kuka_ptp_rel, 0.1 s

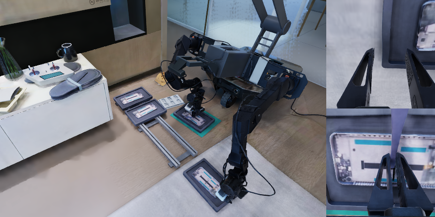R joints 50 134 -45 -85 -48 -1, 143 -50 52, 24 2 -97, 6 -100 -1, 7. L joints 22 108 -109 22 -21 11, 425 454 90, 0 0 -100, -8 -100 0, 33. Camera 964 611 1024, -48 -58 -66, -77 64 0

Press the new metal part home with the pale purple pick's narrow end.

R: PTP_REL {A1 0.06, A2 0.02, A3 0.01, A4 -0.04, A5 -0.07, A6 0.00}
R: GRIP(0.0)
L: GRIP(33.6)
